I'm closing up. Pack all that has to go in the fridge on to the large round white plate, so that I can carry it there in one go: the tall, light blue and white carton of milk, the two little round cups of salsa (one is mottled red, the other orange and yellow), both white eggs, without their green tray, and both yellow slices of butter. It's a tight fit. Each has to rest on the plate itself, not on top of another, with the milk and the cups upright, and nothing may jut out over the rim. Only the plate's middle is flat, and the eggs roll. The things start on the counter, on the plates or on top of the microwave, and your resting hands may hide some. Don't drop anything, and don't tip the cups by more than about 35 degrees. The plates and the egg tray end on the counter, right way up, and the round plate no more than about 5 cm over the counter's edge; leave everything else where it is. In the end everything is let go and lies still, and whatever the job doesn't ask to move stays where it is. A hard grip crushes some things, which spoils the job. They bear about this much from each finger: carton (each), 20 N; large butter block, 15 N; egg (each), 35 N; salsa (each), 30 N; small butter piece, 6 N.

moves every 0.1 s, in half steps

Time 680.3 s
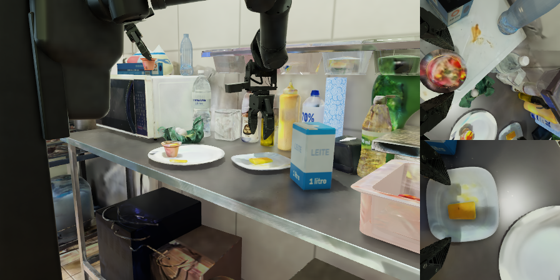C513 R545563514500600500472500596095e530451447 L436493620550586505510500400078e340443579

R509502505500492500500 Le500488498
R508502503500492500500e500510504 L499498504
R506502501e500510498
hold
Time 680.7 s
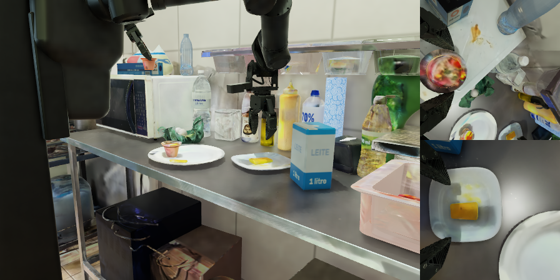C513 R546564515500600499468501595095e530452447 L436493620550586505510500400078e340442579

hold
hold
hold
hold
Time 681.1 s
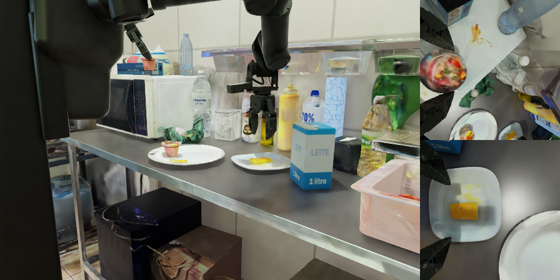C513 R546564515500600499468501595095e530453447 L436493620550586505510500400078e340442579

hold
L509500477500502500490
L519500455500504500490
L523500441500508502490
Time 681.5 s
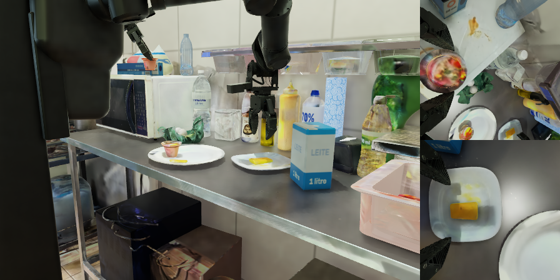C513 R546563515500600499468501595095e530453447 L439493614550586504508500400078e340442579

L525502439500508502490
L526504436500508500490
L524504437500506500490
L526504436500506500490
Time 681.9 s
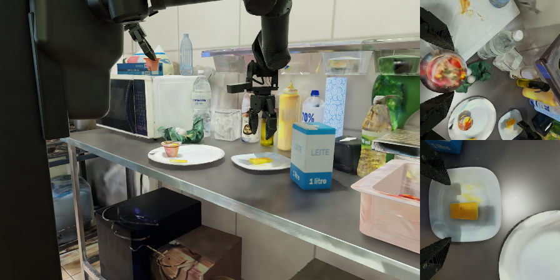C513 R546563515500600499468501595095e530453447 L444493601551586502504500400078e342440579

L526502436500508502490
L526506436500508502490
L526508436500508500490
L524514437500508500490
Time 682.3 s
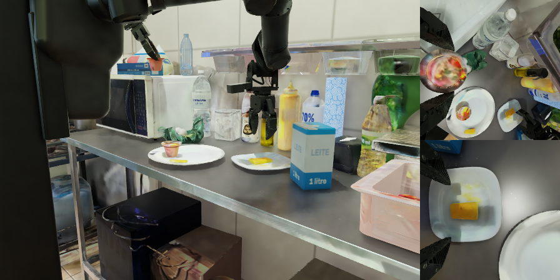C513 R546563515500600499468501595095e530453447 L450494587551586499498500400078e345437580

L522520437500508502490
L522526437500508502490
L521530439500508502490
L519536441498508502490
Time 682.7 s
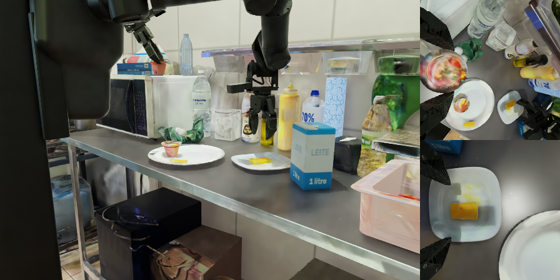C513 R546563515500600499468501595095e530453447 L456499575551586497493501400078e348435581

L519538441498508502490
L517544443498508502490
L515548444500510502490
L514552446500508502490
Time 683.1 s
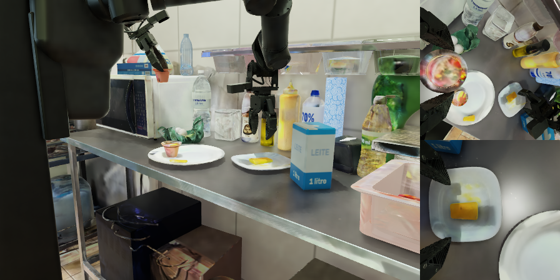C513 R546563515500600499468501595095e530453447 L460506566551586495489501401078e353435582

L514554448498508502490
L512558450498508502490e530520514
L512558452498508502490e532524516
L512556448496508502490
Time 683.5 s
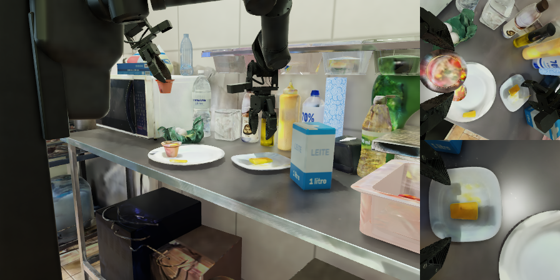C513 R546563515500600499468501595095e530453447 L463516556550586492484501401078e359438585

L512556450498508502490
L512558450500508502490
L510558448498508502490
L510558448498508502490
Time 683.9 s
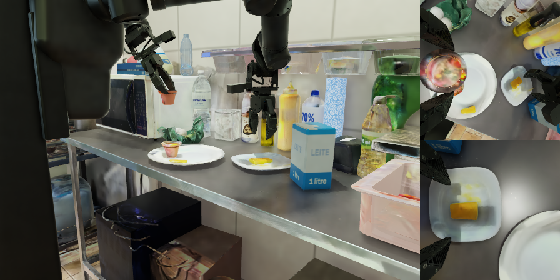C513 R546563515500600499468501595095e530453447 L467526547550586490479501402078e367440587

L510556450498508502490
L510558448498508502490
L510558450498508502490e549536508
L510558448498508502490e551542508
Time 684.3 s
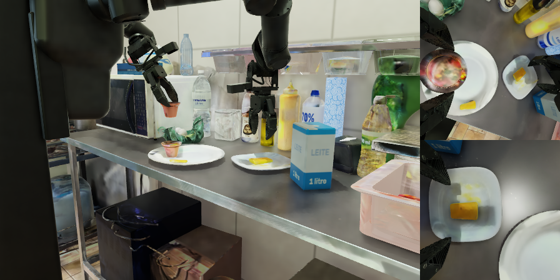C513 R546563515500600499468501595095e530453447 L470538537549586487473501404078e379445588

L514554450498508502490
L514554450498508502490
L514554452498508500490
L510556450498508502490
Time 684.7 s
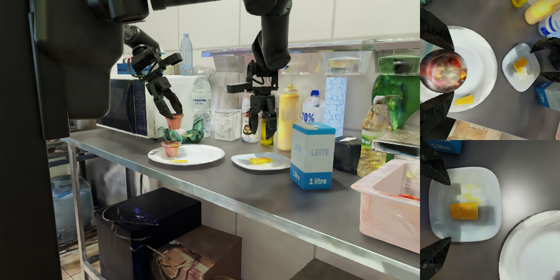C513 R546563515500600499468501595095e530453447 L474547529548586485469501405078e388451588

L510558450498506502490
L512556450498506502490e549550490
L510556450498508502490
L511550454498506500490
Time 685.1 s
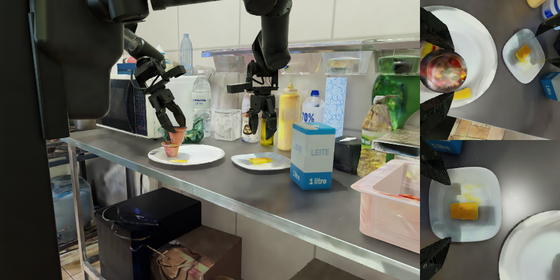C513 R546563515500600499468501595095e530453447 L477557520548586482464500407078e398459586

L509546461500506500490
L501530478
L500526486
L503532490
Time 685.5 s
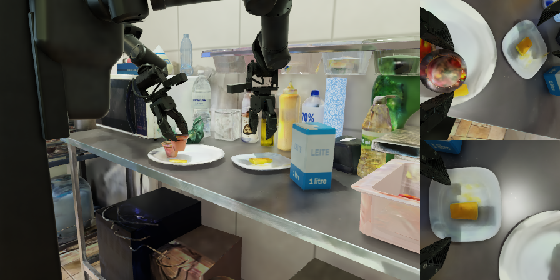C513 R546563515500600499468501595095e530453447 L479563516547586482462501407078e403464584

L497526488
L495522493
L500522498
L496524499
